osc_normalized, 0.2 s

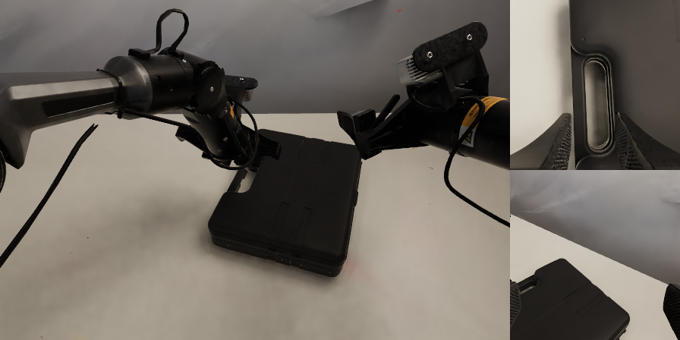R 399 -165 245, 86 37 -34, 44 -89 14, 100. L 463 23 97, 41 -19 -89, -35 -93 4, 29. Camera 12 -11 492, 73 1 -68, 0 -100 -2

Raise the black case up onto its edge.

[-0.170, 0.141, -0.066, 0.118, 0.082, 0.330, -1.00, 0.069, -0.015, -0.118, 0.026, 0.028, 0.003, 0.40]
